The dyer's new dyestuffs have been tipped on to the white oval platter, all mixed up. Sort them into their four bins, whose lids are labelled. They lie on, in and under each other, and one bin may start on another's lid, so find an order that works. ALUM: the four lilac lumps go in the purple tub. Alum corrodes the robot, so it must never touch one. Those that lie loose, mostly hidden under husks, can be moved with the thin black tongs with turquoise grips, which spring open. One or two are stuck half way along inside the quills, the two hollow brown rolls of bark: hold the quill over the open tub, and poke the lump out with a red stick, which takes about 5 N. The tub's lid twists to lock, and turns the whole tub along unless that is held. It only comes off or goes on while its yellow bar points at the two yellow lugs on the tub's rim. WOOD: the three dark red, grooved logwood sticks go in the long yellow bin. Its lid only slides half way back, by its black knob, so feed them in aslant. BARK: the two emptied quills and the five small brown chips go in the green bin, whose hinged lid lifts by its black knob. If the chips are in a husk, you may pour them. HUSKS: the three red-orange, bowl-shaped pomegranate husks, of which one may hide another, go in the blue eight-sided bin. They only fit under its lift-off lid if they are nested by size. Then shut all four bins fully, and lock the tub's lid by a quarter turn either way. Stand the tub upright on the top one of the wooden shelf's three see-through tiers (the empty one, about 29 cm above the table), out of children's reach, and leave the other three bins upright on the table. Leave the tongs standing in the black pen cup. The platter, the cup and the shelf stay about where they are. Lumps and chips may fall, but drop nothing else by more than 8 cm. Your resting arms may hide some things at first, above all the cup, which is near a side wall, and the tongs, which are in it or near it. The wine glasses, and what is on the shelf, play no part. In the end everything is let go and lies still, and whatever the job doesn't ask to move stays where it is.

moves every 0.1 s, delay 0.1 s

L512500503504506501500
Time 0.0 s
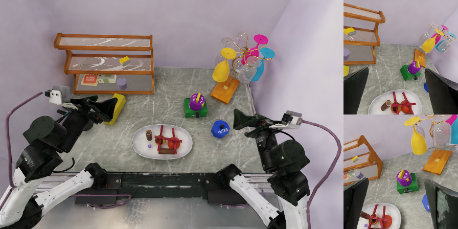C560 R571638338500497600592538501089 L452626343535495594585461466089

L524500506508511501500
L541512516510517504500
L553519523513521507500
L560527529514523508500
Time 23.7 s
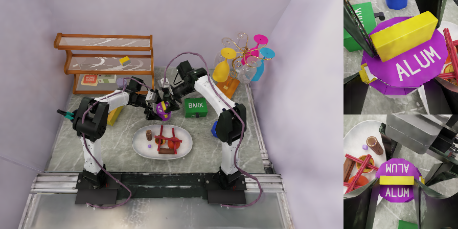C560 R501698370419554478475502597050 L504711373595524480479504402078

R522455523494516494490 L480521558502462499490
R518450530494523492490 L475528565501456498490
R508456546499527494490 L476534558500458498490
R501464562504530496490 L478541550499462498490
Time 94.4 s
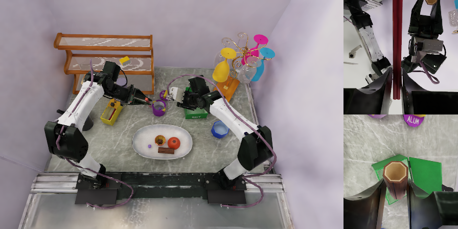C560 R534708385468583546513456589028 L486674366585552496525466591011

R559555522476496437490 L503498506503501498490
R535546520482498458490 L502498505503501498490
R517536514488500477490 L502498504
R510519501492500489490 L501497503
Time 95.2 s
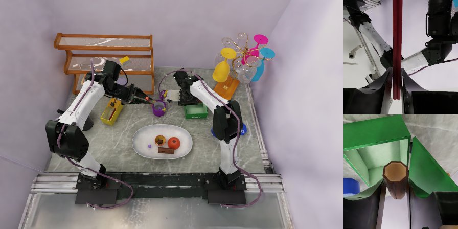C560 R545722395509595531495469595028 L487674367586551496525464590011

R507508492493499495490
R506508493494499495490
R505508494495499496490
R503505496497500497490
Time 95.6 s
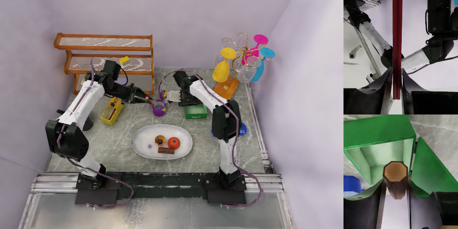C560 R547724393512596527494474596028 L487673367586550496525463590011

R501501498
hold
hold
hold
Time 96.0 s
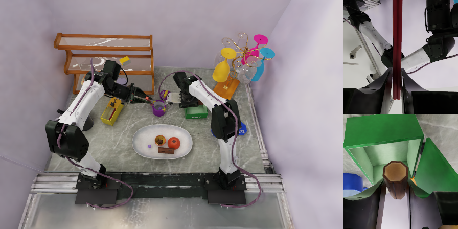C560 R547724392514596525493476597028 L487673367586550496525463589011

hold
R499508506502500501490
R500516510503499501490
R503528513503499500490
R507539512502498498490
R509541508500499498490
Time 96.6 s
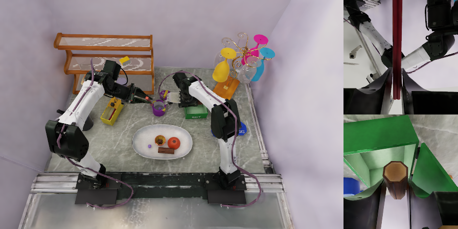C560 R547727394513595527492473596028 L487673367586550496525463589011

R509537506
R506526504500500500490
R502519502500500501490
R500511501
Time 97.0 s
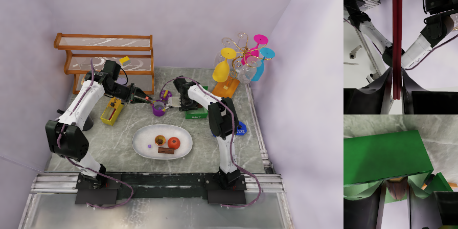C560 R549737395515595526491475596028 L487673367586550496525463589011

R500507500
R500503498
R500500498
R500500498500501501514
R501500498500501501510
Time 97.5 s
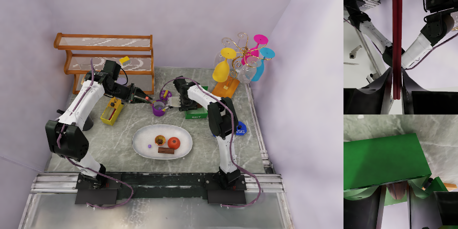C560 R548737396515595526492475596028 L487673367586550496525463589011

R501500496499501501509
R502499495498501500500
R501487490
R501475487497501499500
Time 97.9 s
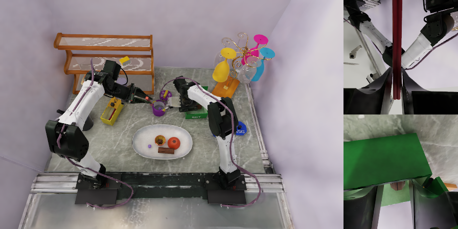C560 R548737395515595526491475596038 L487673367586550496525463589011

R498459485498502500500
R495445484500504502500
R489444466500506505500
R486448448498507508500
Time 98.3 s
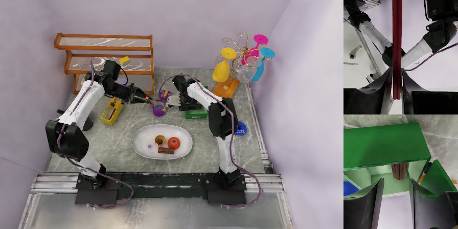C560 R548730393516596523492478597038 L487673367586550496525463589011

R486460423495509508500
R487474405491510509500
R483486398488511509500
R479490400488512511500
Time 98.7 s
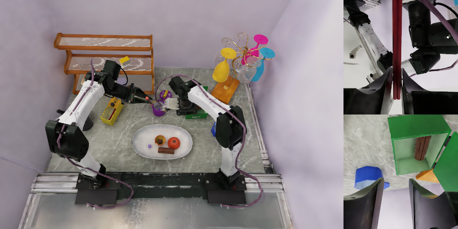C560 R542717370512597520497480598038 L487673367586550496525463590011

R469495408490513513508
R463500411490514514508
R449509421491513516507
R437516430491513518500
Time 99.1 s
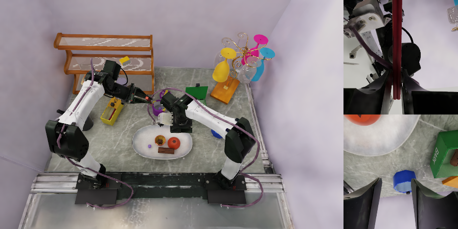C560 R532715347505599514502486599045 L487673367586550496525463590011

R429525443491511516500
R423532454491509515500
R445531471493506507500
R467524484496503503500
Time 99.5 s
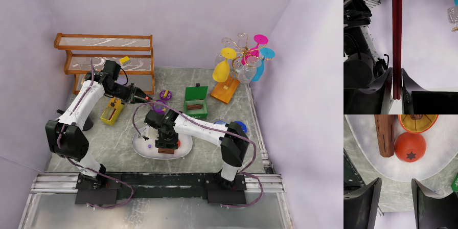C560 R513722330496600508506492599046 L487673367586550496525463590011

R485509493498503503500
R492500497499503504500
R493499498499503504500
R494499499498503503500
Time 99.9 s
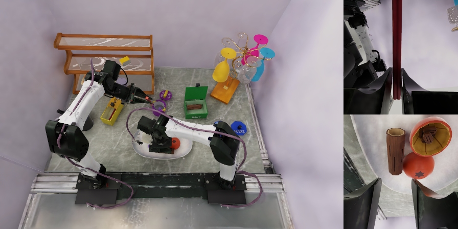C560 R509727328497600506507494600046 L487673367586550496525463590011

R494499499498503503500
R495499499498503503500
R496500497498502502500
R497501497
